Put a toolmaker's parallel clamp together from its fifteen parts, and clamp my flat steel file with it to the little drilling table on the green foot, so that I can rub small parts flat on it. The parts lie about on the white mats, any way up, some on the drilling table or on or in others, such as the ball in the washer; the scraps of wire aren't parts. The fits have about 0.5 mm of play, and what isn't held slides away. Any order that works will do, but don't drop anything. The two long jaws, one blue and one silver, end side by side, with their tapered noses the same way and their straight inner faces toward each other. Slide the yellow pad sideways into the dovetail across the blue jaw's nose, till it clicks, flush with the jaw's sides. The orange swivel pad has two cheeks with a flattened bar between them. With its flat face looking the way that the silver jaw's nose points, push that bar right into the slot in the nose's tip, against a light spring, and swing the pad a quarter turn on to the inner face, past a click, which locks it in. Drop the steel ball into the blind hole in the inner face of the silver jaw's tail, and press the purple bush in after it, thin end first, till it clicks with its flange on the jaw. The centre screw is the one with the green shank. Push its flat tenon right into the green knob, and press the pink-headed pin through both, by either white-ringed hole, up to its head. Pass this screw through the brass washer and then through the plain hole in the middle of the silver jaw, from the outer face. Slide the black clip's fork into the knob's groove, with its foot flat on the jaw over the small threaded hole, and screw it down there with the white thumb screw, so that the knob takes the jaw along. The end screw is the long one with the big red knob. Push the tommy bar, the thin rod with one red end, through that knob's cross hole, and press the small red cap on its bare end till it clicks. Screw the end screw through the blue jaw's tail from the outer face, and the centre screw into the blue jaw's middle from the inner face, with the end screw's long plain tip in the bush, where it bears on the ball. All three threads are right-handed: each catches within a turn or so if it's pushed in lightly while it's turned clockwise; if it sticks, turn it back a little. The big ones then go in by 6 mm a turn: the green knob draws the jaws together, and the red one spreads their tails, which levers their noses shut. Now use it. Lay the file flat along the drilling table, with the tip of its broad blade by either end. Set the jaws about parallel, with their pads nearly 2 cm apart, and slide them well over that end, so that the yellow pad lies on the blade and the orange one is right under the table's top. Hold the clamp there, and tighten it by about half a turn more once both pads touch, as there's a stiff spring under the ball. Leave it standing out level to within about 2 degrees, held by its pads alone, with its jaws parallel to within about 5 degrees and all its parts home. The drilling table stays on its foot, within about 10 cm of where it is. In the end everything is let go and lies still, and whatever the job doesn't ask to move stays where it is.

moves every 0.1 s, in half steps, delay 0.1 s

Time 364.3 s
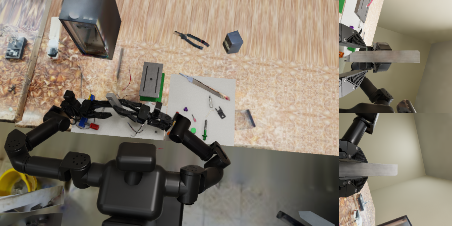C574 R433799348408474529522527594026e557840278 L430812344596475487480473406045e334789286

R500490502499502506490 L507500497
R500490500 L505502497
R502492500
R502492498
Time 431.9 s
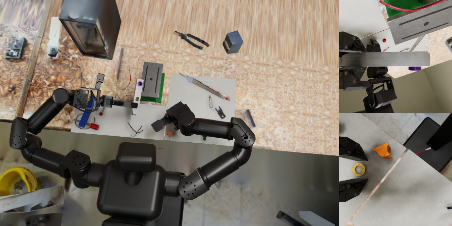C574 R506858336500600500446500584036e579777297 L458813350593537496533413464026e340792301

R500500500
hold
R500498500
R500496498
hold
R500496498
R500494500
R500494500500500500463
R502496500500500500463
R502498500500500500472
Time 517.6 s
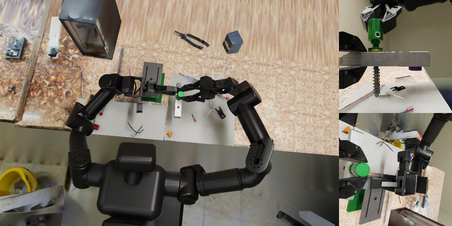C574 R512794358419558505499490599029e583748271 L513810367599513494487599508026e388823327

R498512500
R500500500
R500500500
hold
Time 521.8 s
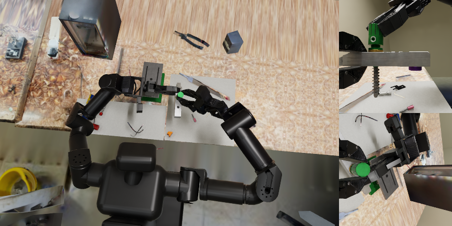C574 R512797358433556548558499582029e591760251 L513810368599514494486599508026e388823327

L500494498
L500494498
L500494498
L500496498
R500502498500500500514 L500496498
R500502498500500500511 L500496498
R500504498500500500510
L498508508
L498508508
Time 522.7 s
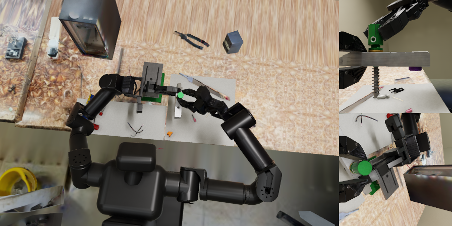C574 R512798358433556548558499582038e591761251 L513809367599512493488599508026e389823327

L499506506
L499506504
L499506504
L499504504
L499504504
L499504504
L499504504
L499504504
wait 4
R530476478
R562452455
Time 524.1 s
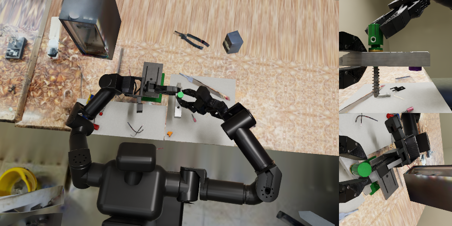C574 R513798357433557547558500582039e592764251 L513809367599513493487599508026e389823327

R544458469506506499495
R515478487511510496495
R507502485508508494500
R510508484508508494500
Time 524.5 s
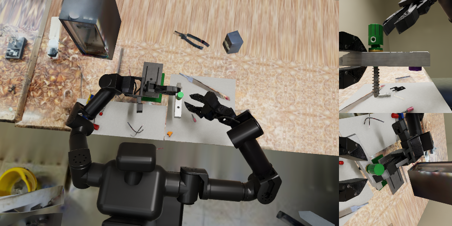C574 R522795351438559552562497579035e594785253 L513810367599513493487599508026e389823327

R512516484505510495500
R509512488503508495500
R509516488503506497500e497522485
R509520488502508498500e495528478
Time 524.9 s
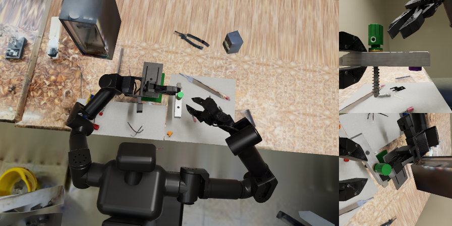C574 R524797348444560557566491574035e593794254 L513810367599513493487599508026e389823327

R511528488502508498500
R509528488502506498500
R507526487502506500500e492530473
R509524488502508498500e494522466
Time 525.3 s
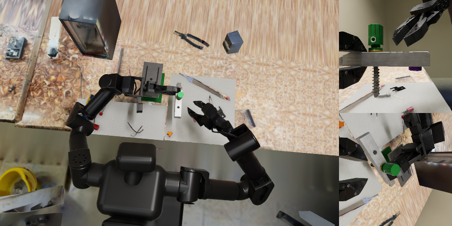C574 R526802346448559561570489571035e591802251 L513810367599513493487599508026e389823327

R511530486500508498500
R509524488502506498500
R507522489502506500500e490520465
R507524489502506502500e490516455
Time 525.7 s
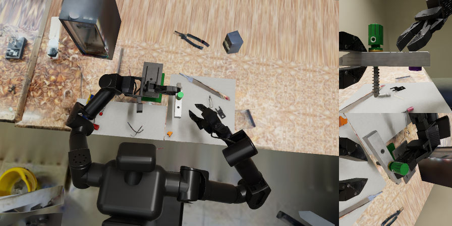C574 R528807344452558565573486566035e589807246 L513810367599513493487599508026e389823327

R511532488500506502500
R507532487502506502500
R505530487502506502500
R505530487502506502500e482514446
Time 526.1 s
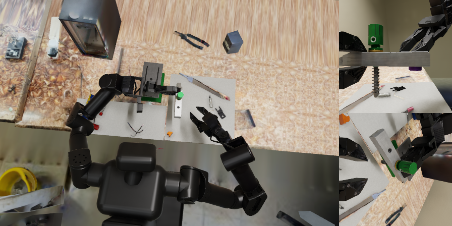C574 R530812342454557569577486563035e585813239 L513810367599513493487599508026e389823327

R507528489502506502500e481506438
R509532488500506502500
R507530487499506504500
R505528489501506504500e474514451
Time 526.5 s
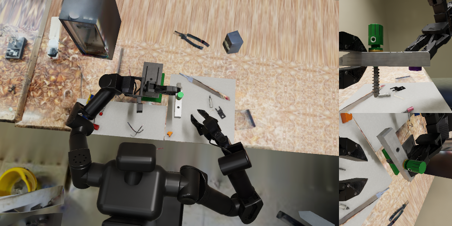C574 R532817341457555572579486559035e581817230 L513810367599513493487599508026e389823327

R504528491501504504500e471510446
R505534487499504504500
R505534487501506506500
R503534486501506506500
